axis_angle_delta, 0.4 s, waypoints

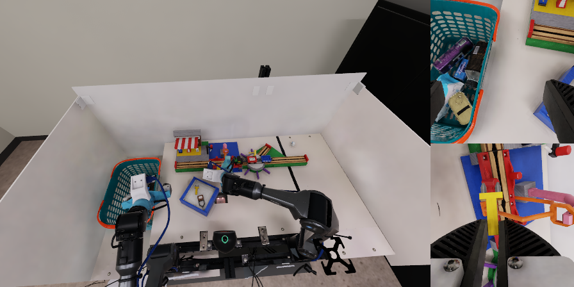R 326 17 150, 65 3 -76, 75 -16 64, 9. L 213 326 225, 70 12 -71, 17 -99 1, 90. Camera -68 77 866, 62 -3 -79, -7 -100 -1

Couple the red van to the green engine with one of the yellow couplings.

right position: 2.1 -2.8 1.5; rotation: -0.69 -0.21 0.69 21.3; gripper: 0.0
left position: 0.0 0.0 0.0; rotation: -0.89 -0.41 -0.21 0.1; gripper: 9.0
